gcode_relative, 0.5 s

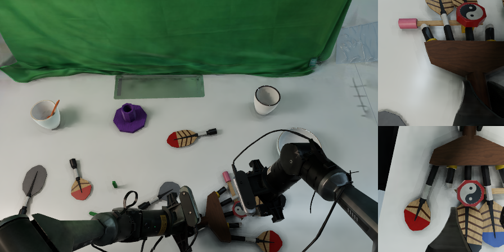R 241 -153 85, -7 25 -97, 97 26 0, 54. L 208 -23 20, 18 -69 -70, -97 -26 1, 22. Camera 12 15 824, 51 -2 -86, -1 -100 2

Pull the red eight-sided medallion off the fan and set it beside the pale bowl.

T1 G91 G1 X-1.4 Y11.4 Z-22.9 A0.0 B0.0 C0.0 S53.9
T2 G91 G1 X0.0 Y0.0 Z0.0 A0.0 B0.0 C0.0 S0.0
